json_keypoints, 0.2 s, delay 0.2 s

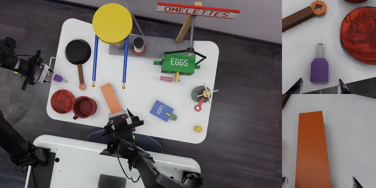R 212 20 63, 71 39 -59, 45 -89 -5, 70. L 321 344 54, -15 -63 -76, -98 21 1, 42. Camera 262 -67 999, 5 1 -100, 16 -99 0
{"right": {"points": [127.2, -26.4, 133.6, 192.1, 60.3, 65.2, 232.6, -19.6, 61.1]}, "left": {"points": [339.2, 419.8, 145.3, 291.1, 350.8, 54.3, 351.4, 337.5, 53.5]}}

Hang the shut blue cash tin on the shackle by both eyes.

{"right": {"points": [154.7, -59.5, 168.3, 228.3, 14.2, 91.1, 222.8, -78.5, 59.7]}, "left": {"points": [339.2, 419.8, 145.5, 291.0, 350.9, 54.5, 351.8, 337.6, 53.6]}}
